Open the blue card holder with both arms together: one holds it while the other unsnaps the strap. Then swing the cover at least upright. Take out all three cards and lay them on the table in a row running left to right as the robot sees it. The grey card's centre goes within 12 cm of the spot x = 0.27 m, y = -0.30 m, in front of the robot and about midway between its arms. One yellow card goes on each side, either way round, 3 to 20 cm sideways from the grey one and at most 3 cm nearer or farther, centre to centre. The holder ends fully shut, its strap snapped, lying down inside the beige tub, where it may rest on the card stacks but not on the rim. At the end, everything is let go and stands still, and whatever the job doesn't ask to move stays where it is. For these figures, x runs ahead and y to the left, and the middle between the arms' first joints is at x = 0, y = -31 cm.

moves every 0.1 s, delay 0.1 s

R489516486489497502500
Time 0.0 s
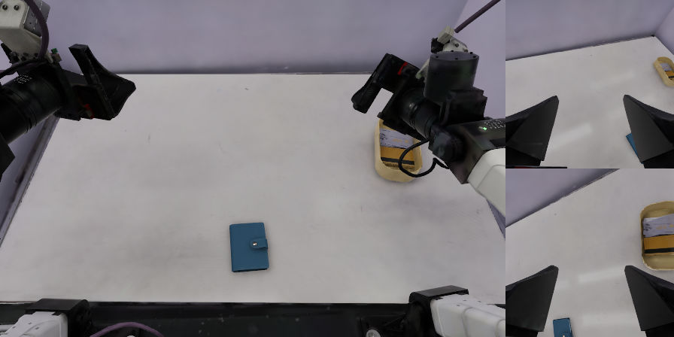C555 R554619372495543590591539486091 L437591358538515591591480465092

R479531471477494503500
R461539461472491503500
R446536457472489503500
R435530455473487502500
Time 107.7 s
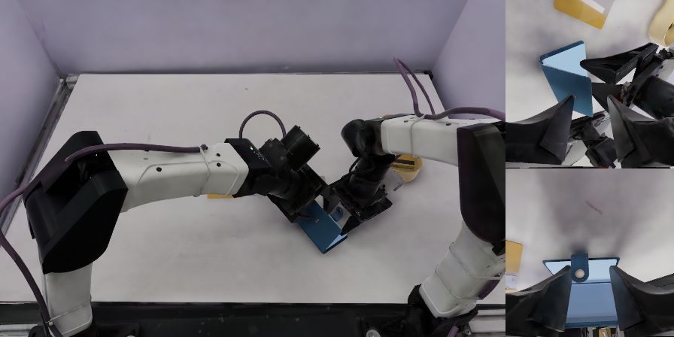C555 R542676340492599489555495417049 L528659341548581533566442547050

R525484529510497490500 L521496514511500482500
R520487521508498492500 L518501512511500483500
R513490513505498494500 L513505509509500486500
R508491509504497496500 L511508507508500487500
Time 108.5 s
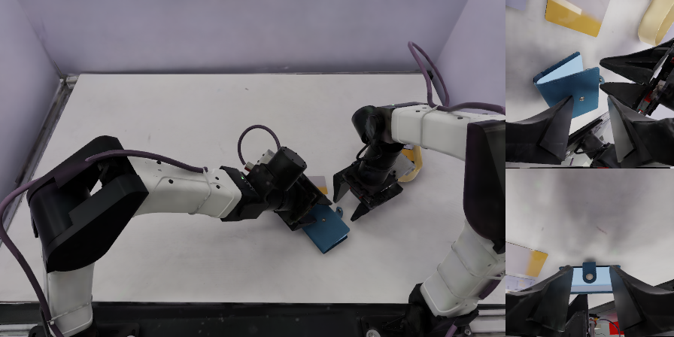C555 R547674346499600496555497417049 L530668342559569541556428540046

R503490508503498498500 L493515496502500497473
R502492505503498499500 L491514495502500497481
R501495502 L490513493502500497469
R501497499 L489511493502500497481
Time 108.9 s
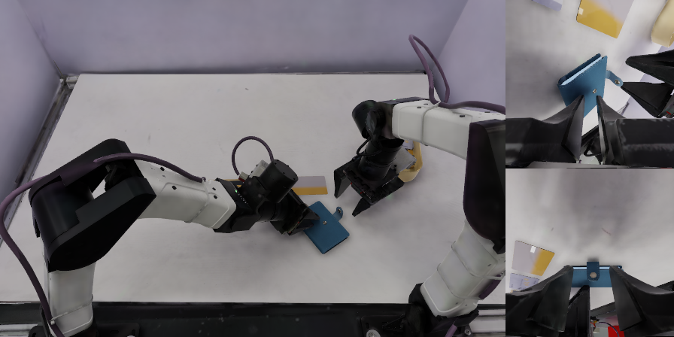C555 R548672348501600498557498418049 L527673340560569541556427540011

R500497499 L490512493501500500490
R500498499 L492511495500500502500
L492511495499500504500
L492511495499500504500
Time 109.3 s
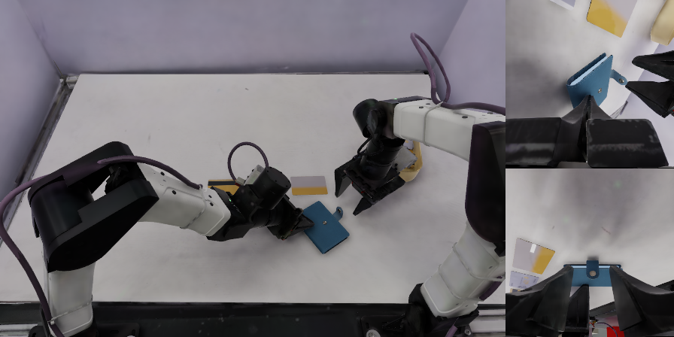C555 R548671349501600500557499418049 L526674339562567542553425540000

R500502499 L492511495499500504500
R500502499 L492511495499500504500
R500502499 L492511495499500504500
R500502499 L492511495499500504500
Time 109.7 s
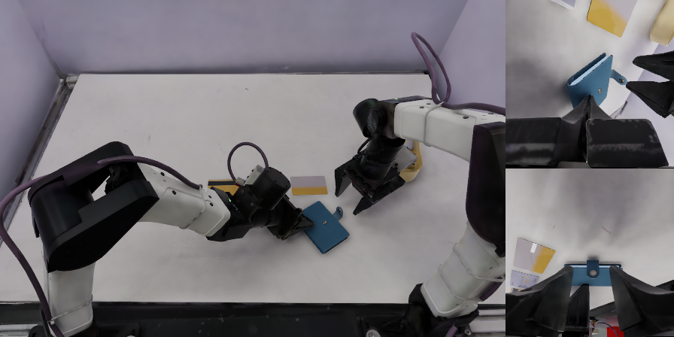C555 R548671349501600500557499418049 L526674339562566542553425540000

R500502499 L492511495499500505500
R500502499 L492511496499500505500
R500502499 L493510496499500505500
R500502499 L493509496499500505500
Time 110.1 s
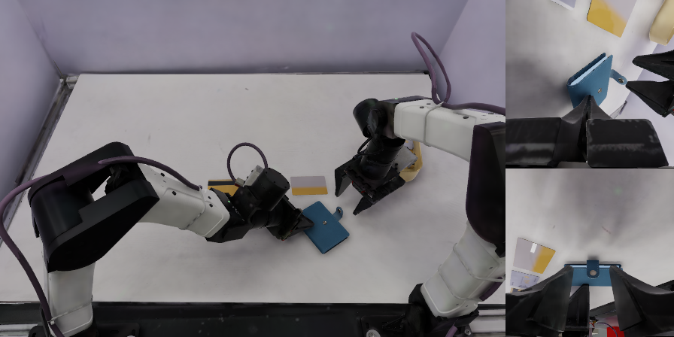C555 R548671349501600500557499418049 L526674339562566543553425539000

R500502499 L493509496499501504500
R500502499 L494509497498501504500
R500502499 L494509497498501504500
L495509497498501504500
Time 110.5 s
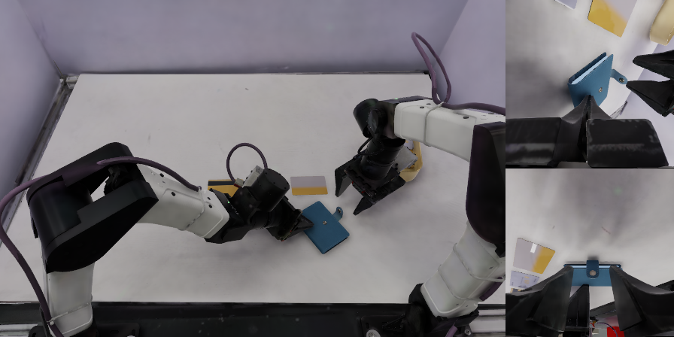C555 R548671348501600499557499418049 L525674339562566543553425539000

L495508497498501504500
L495508497499501504500
L495508497499501503500
L496508498499501503500
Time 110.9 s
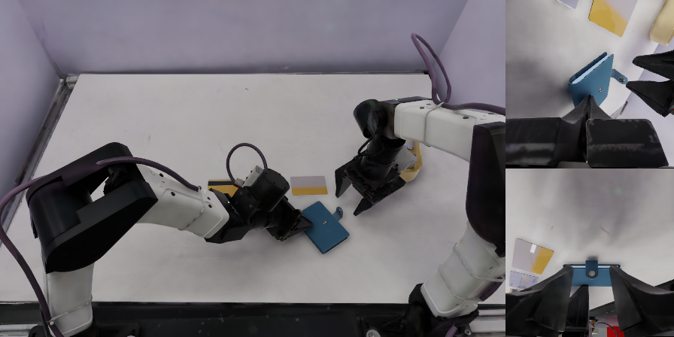C555 R548672348501600499557499418049 L525674339562566543553425539000

L496508498499501503500
L496508498498500503500
L496507498498500503500
L496507498498500503500
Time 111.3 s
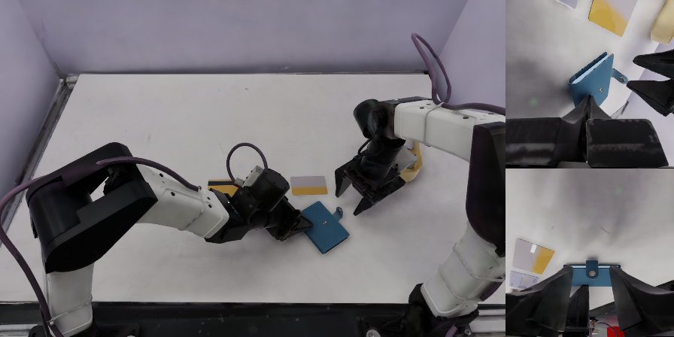C555 R548672348501600500557499418049 L525674339561566543554425539000

L496507498498500503500
L496507498498500503500
L496507498
L496507498
L496507498
R498501499500503500460 L496507498
R497501498500506500460 L496507498
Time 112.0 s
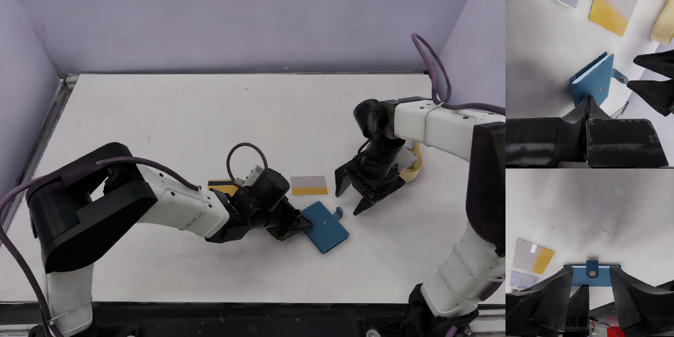C555 R548672348501600500557499418038 L525674339561566543554425539000

R495502497500505500470 L496507498
R492502496500504500500 L496507498
R489500495 L496507498
R486499493 L496507498
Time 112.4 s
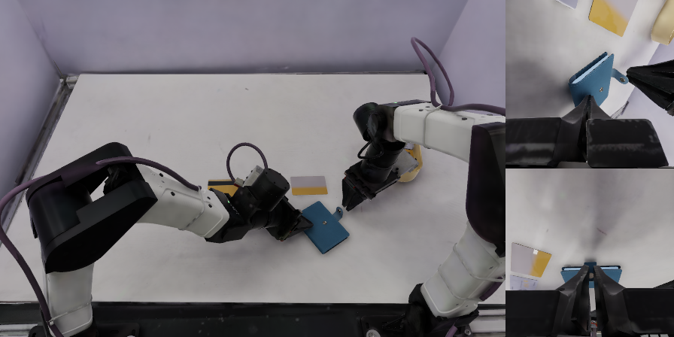C555 R548673347501600498553498415005 L525674339561566543554425539000

R481497490 L496507498
R479494490501502500500 L496507498
R477492491503502501500 L496507498
R476492491503502501500 L497507498
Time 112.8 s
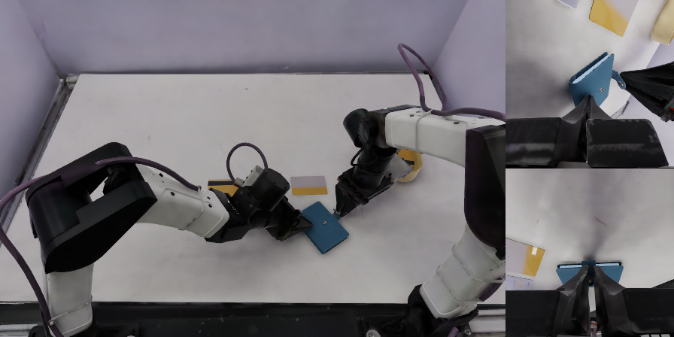C555 R543674344502600497553497416005 L525674339561567543554425539000

R477495491503501501500 L497507498
R478496493503501501500 L497507498
R483499496504501502500 L497507498
R487502498504500502500 L497507498
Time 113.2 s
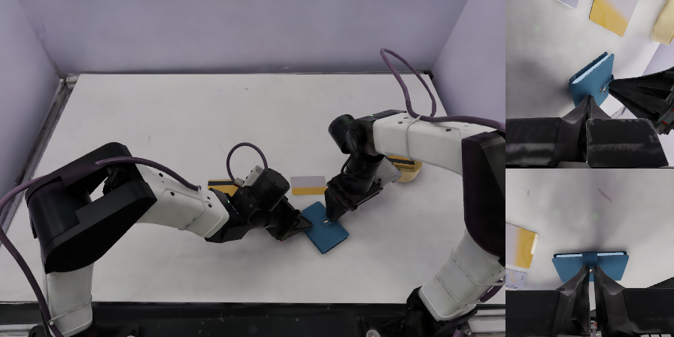C555 R538675341502600497554497416005 L525674339561567543554425539000

R492503500503500502500 L497507498
R493506500 L497507498
R494506498501499501500 L497507499
R495506495500499500500 L497506499
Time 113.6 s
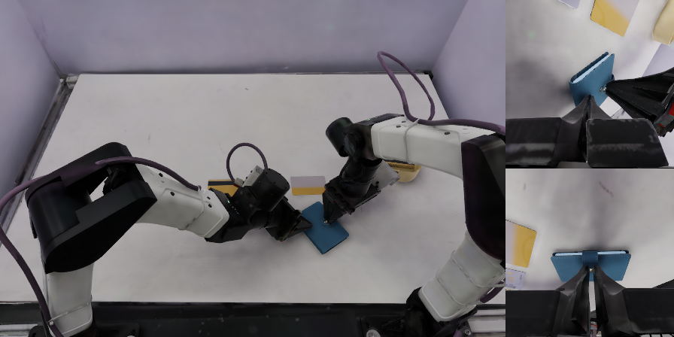C555 R537675340502600499554498416005 L525675339561567543554426539000

R495505495 L490496495497501507500
R495505495 L482486491496502512500
R495505495 L485474493503507513500
R495506495 L495461499511512510500
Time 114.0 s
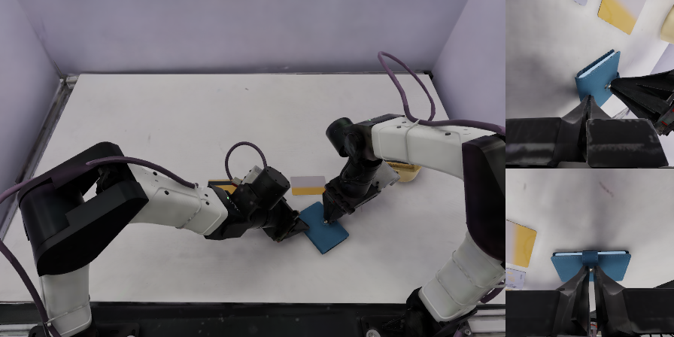C555 R537675340501600499554498416005 L519676335552577537565436541000

R497500492497499499500 L497442506520517504500
R499494488495499499500 L500418514527521497500
R498490493497499499500 L487413516531523494500
R496487499500499500500 L479412519534524491500
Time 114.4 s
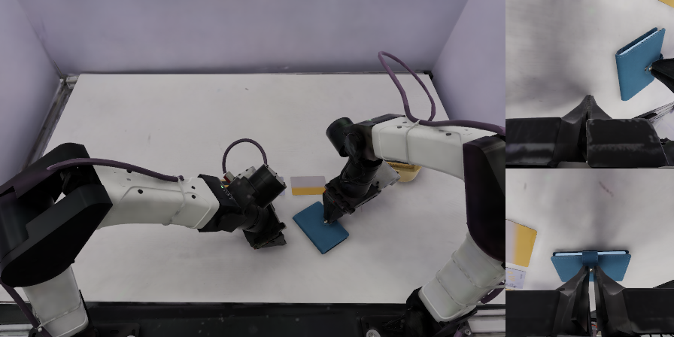C555 R537675340501600499554498416005 L508671328543585531584450521000

R496490499500499500540 L467427519534525493500
R497492499500499500540 L460441517533526497500
R496492501501499501533 L461447515533527498514
R496492502501499501506 L462449514534529499508
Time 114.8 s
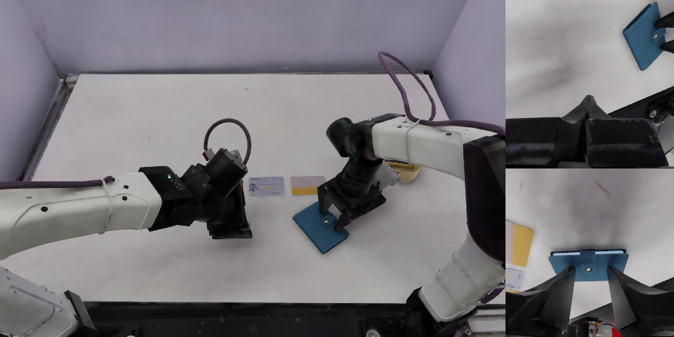C555 R538675340502600498554497416045 L487662326542584535591459489001

R496492502 L462449514534529498519
R496492501 L462450515534530499510
R496492502 L463451517534528498523
R496492502 L463452517534527498515
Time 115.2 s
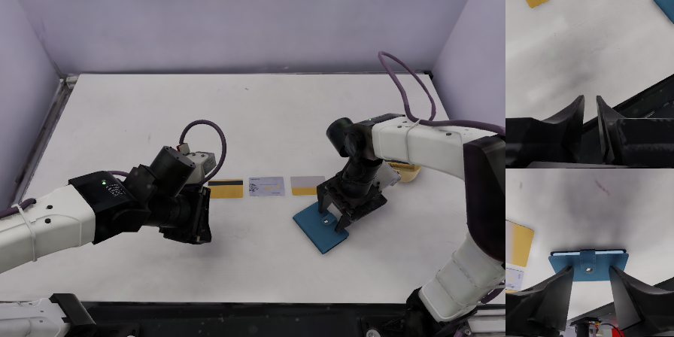C555 R538675340502600498554497416048 L466657323542582538587475458024

R496492502 L469454520534525499523
R496493502 L475456524535524500514
R496494503 L491458528532518497523
R498496502 L502459531530511494514
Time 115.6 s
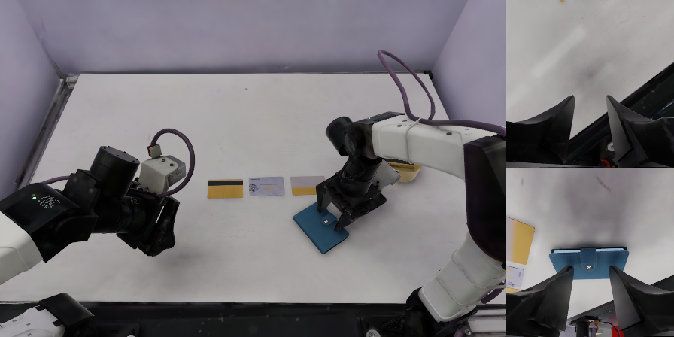C555 R537674340501600498554498416048 L450653321542580542578492438050

R499497501 L513461531525506490510
R500498501 L519461533522503487500
L521461534520501486500
L522461534519499485500
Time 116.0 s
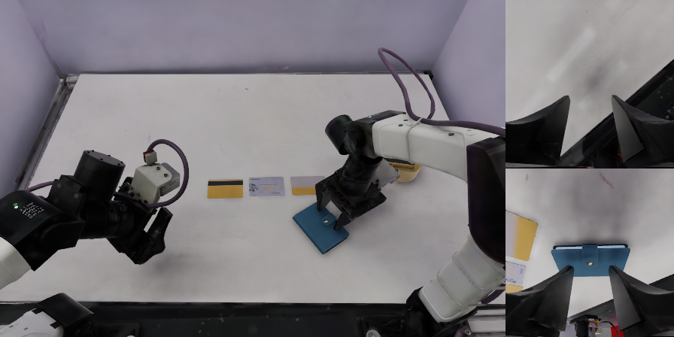C555 R537673340501600499554498416048 L448652320542580543573498432060

L523461533519499485500
L524461533519499484500
L523461533519499485500
L522462533519498485500
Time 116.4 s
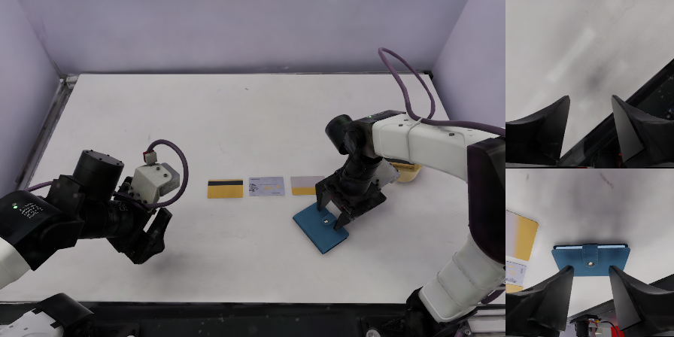C555 R537673340501600499554498416048 L448652321544579544573498431060

L520465532517498487500
L519468530516498488500
L516472526514499490500
L513478522512500493500
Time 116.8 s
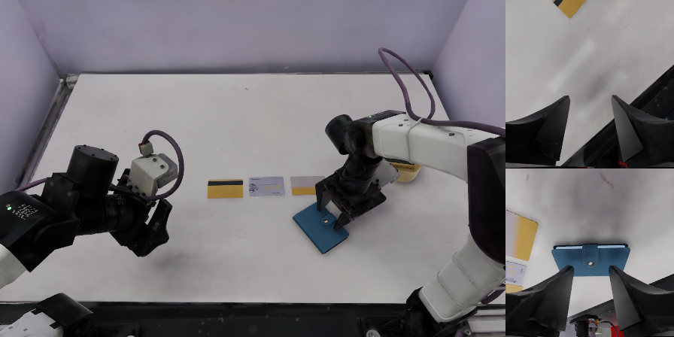C555 R537673340501600499554498416048 L451647325548572550574497433060

L510484517510500495500
L507488514508500496500
L506491511506500497500
L504495507504500498500
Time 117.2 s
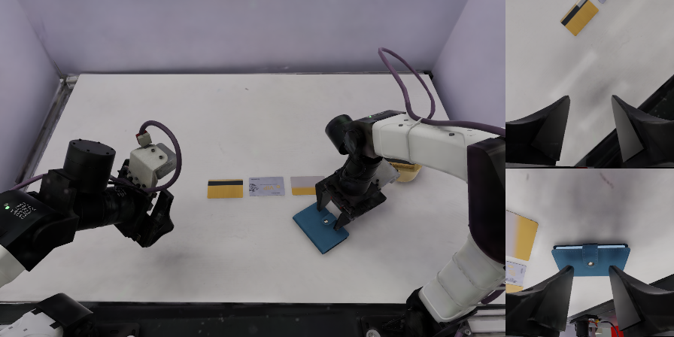C555 R537673340501600499554498416048 L453644328551567554574499432060

L502498504
hold
L499502499
L498503498
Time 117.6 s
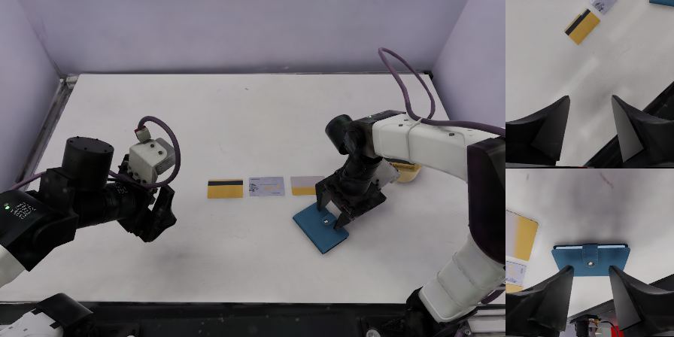C555 R537673340501600499554498416048 L454642329552564556574500432060

L498503498
L498504498
L498503498
L498503498
L499503498
L499503498
R498503502501500500500 L498503498
R496506504502499501500 L499503498
R496508503 L499503498
R497510500501499500500 L499503499
R499511497 L499503499
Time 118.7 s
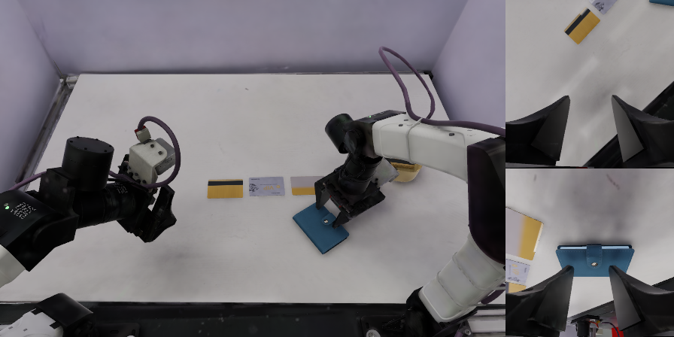C555 R536673342500600502555501416048 L454642329552565556574500432060

R500513494 L499502499
R501513493497500499500 L499502499
R502514492496500499500 L499502500
R503515489495500498500
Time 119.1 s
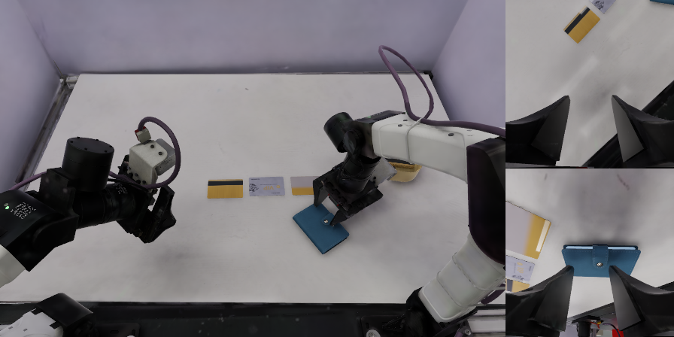C555 R535673343499600503555503416048 L453643329551565556574500432060

R503516488495500498500
R504516488495500498500
R503515488495500498500
R503515488495500498494
R503514489495500498494
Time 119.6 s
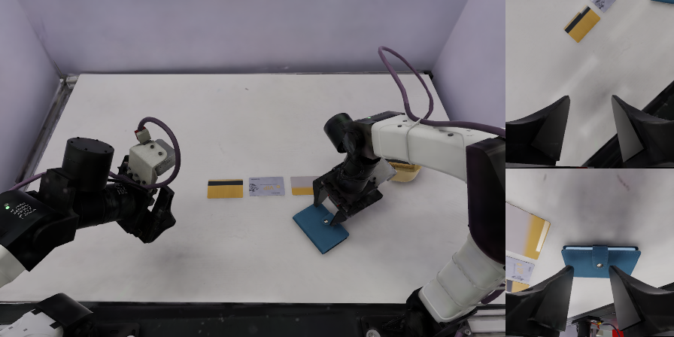C555 R535673343499600503555503416047 L453643329551565556574499433060

R503514489495500498489
R503513489495500498489
R501508493497500499489
R500504496499500500489
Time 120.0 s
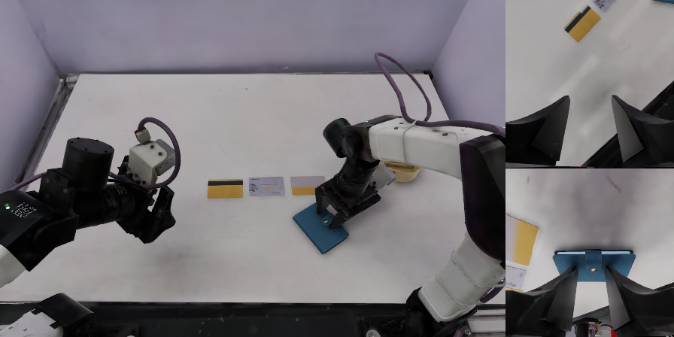C555 R536676340501600500555499417032 L453643329551566556574499433060

R500504496499500500489
R500504498499500500489
R499504499500500500489
R499504499500500500489
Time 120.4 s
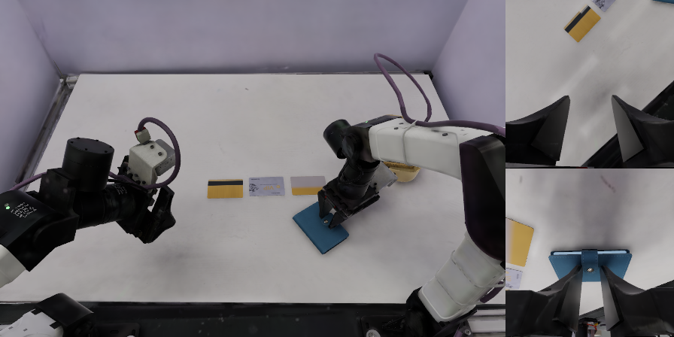C555 R536676340501600499555498417022 L453643329551566556574499433060

R500504499500500500489
R500504498499500500490
R500504498499500500494
R500504498499500500494
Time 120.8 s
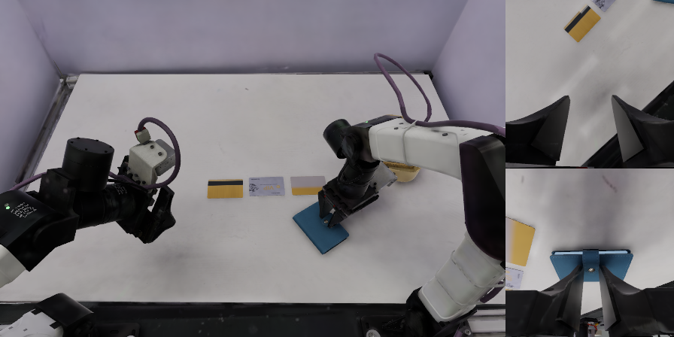C555 R536676340501600499555498417019 L453643329551566556574499433060

R500504498499500500494
R500504498499500500504
R500504498
R500504498
R500504498
R500504498
R500504498
R500504498
R500504498
R500504498
R500504498
R500504498
R500504498
R502497492497500499490
R505489486494500498490
R505479487494499498490
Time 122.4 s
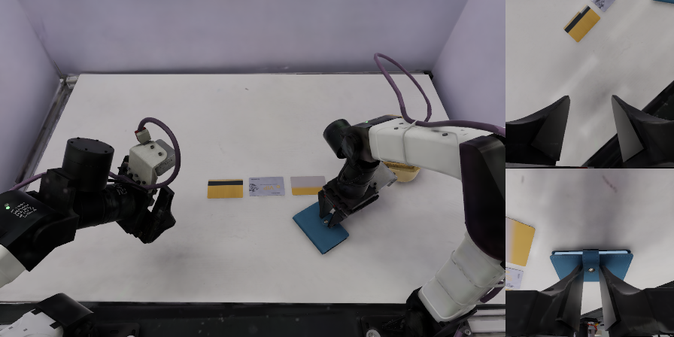C555 R536676340501600499555498417019 L453643329551566556574500433060

R505470488494499498490
R511454496496500498490
R516440511500502500490
R527441528503508501490
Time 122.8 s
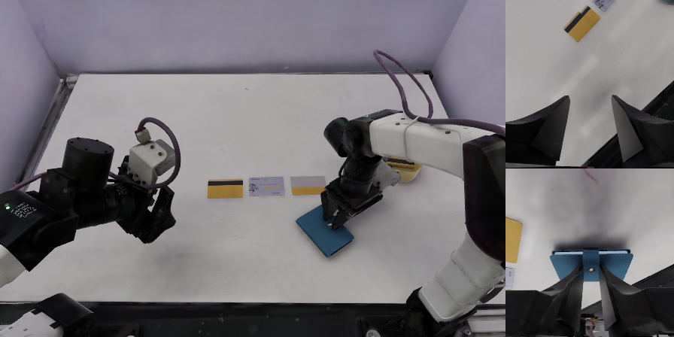C555 R538669338503600493555492417019 L453643329551565556574500433060

R538449538505513502490
R547465539503517501490
R549477538501519500490
R549486538499520500490
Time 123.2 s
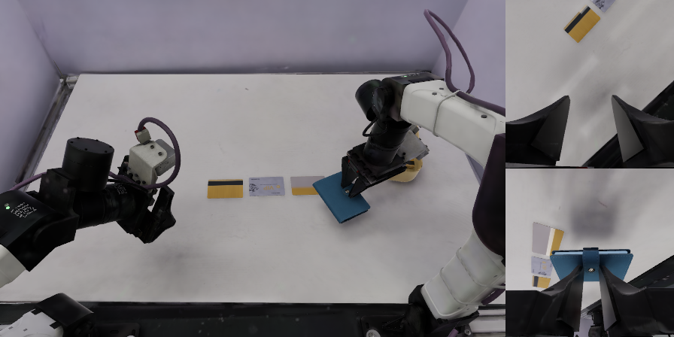C555 R550658352501600499538498408019 L453643329551565556574500433060

R549489539499521500490
R549489539499523500490
R549488539500524500490
R549489539500524500490
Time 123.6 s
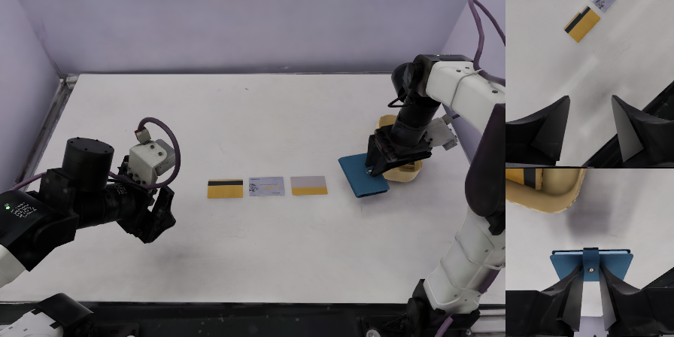C555 R564658365500600497517497401019 L453643329551565556574500433060

R549491537499524500490
R550493538499523500490
R550494538499522500490
R545496532500519500490
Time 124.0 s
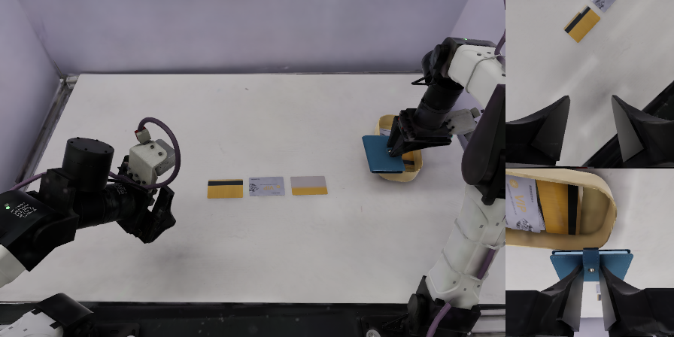C555 R579659379499600497494497400019 L453643329551565556574500433060

R539496526500517500490
R528495518500511500490
R522492515501506499490
R514491509502503499490
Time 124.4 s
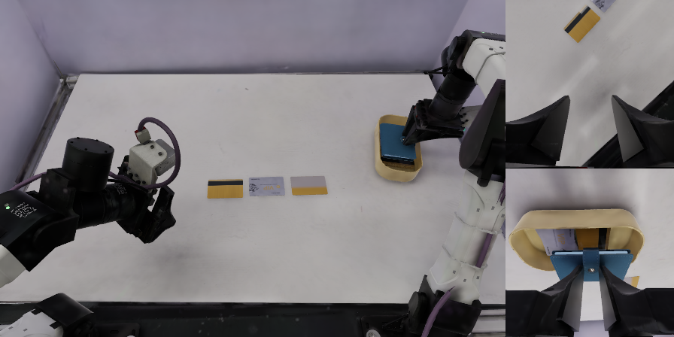C555 R588662388499600497482497402019 L453643329551565556574500433060

R509489503
R507489499
R507488499
R507489499
R507488499
R507489500
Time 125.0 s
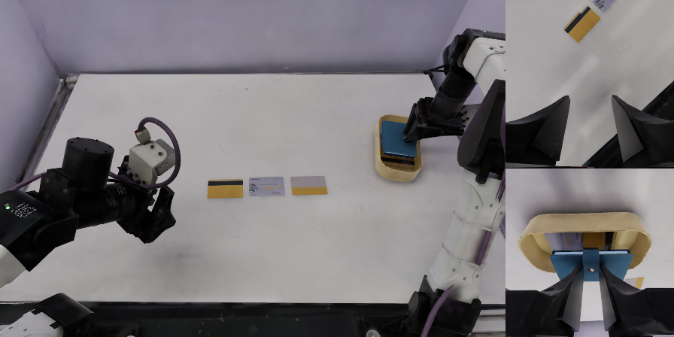C555 R589661389499600497481497402019 L453643329551565556574500433060

R505490500
R502494500
R500496499
R500497500
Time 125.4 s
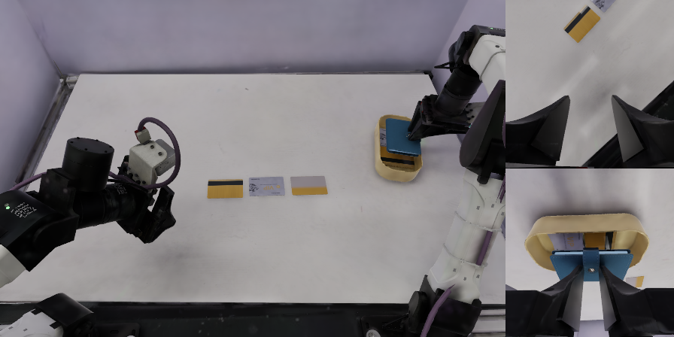C555 R590660389499600498480498402019 L453643329551565556574500433060

R500497501
R500497501
R500497501
R500497501
R500497501
R500497501
R501497501
R501497501
R502500505501498500490
R503502509501497499490
R503506511502498499490
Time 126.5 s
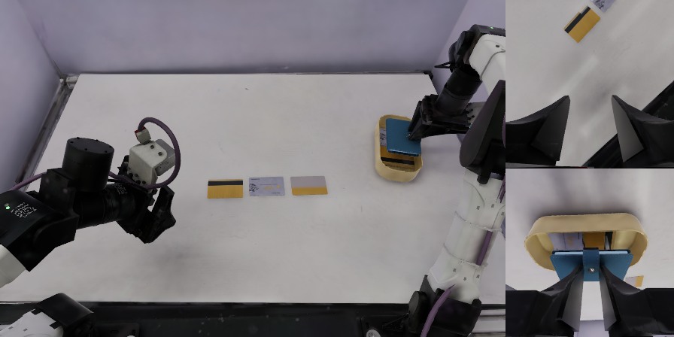C555 R591658390500600500480500402020 L453643329551565556574500433060

R502515507
R501526502
R501531501497499501490
R500535500497499501490
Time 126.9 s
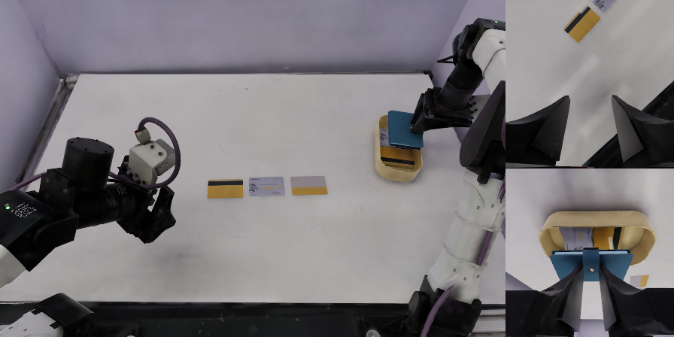C555 R592657392501600504480504402020 L453643329551565556574500433060

R499539498496499501490
R499538498496499501490
R500535499497499501490
R500535499497499501490
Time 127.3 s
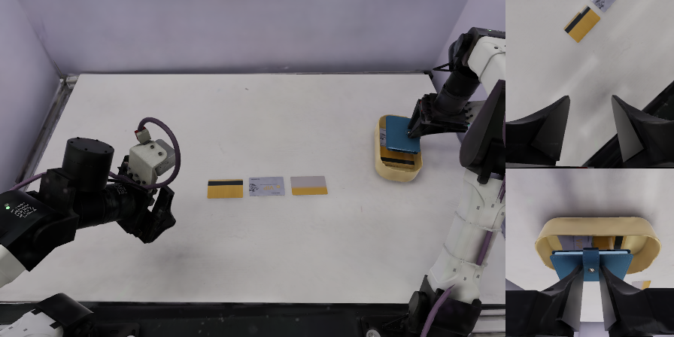C555 R592662392501600503480503402020 L453643329551565556574500433060

R499535497496499502490
R498534496496499502490
R498532496496499502490
R497531494495499502490
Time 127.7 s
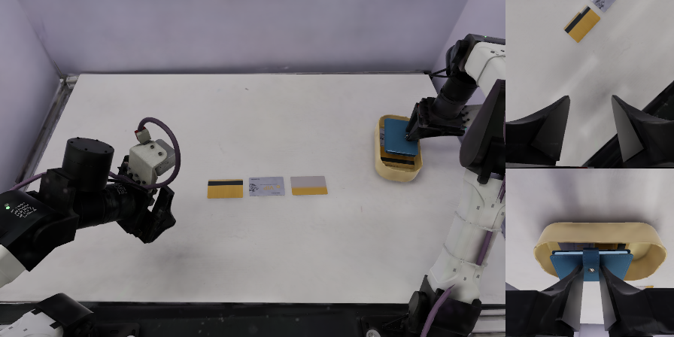C555 R592665392501600504480504402020 L453643329551565556574500433060

R497529493494498502490
R497527493494498502490
R497526493494499502490
R497526493494499502490
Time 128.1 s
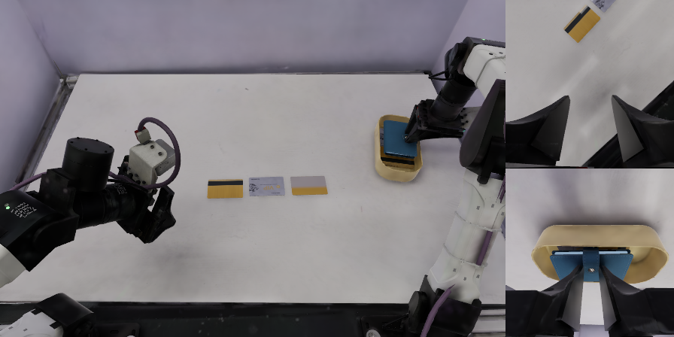C555 R592666392501600504480504402020 L453643329551565556574500433060

R497526493494499502490
R498526493494499502490
R498526493494499502490
R498524493494499502490
R498518495496499502490
R499508498
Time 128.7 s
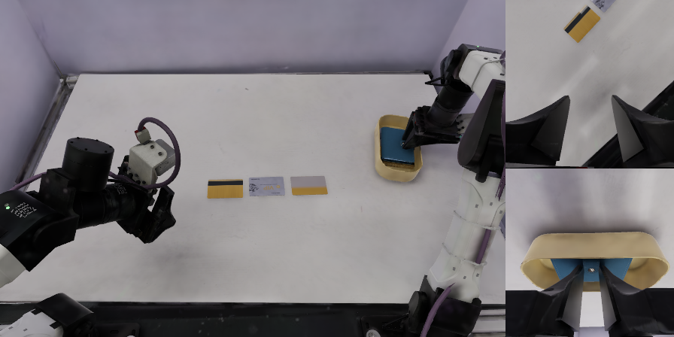C555 R591672391500600499480499402020 L453643329551565556574500433060

R499503499
R499503499
R499503499
R499503498
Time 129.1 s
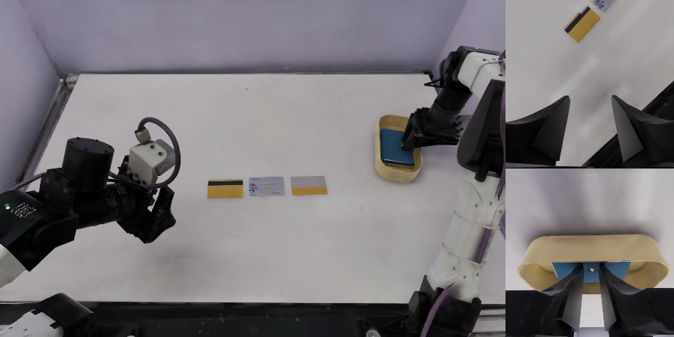C555 R591672391500600499481499402020 L453643329551565556574500433060

R499502498
R499502498
R499502498
R499502498
R499502498
R499502498
R499502498499500500530
R499502498499500500530
R499502499499500500526
R501502500
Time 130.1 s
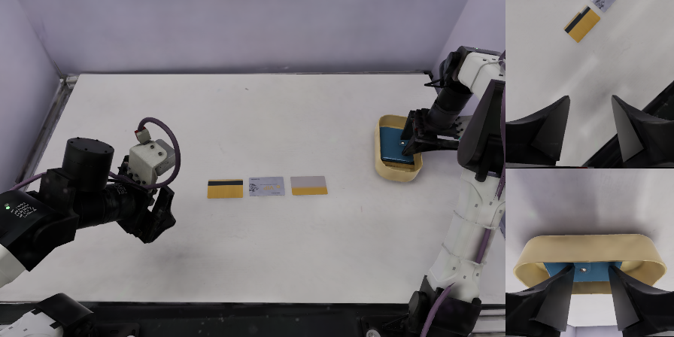C555 R591672390499600498482498402048 L453643329551565556574500433060

R501502501
R501502501
R501502501
R500499497498501500500
R499495493497501500500
R498486491496501501500
R498478489495501501500
R498456488495501501500
R498436489497501500500
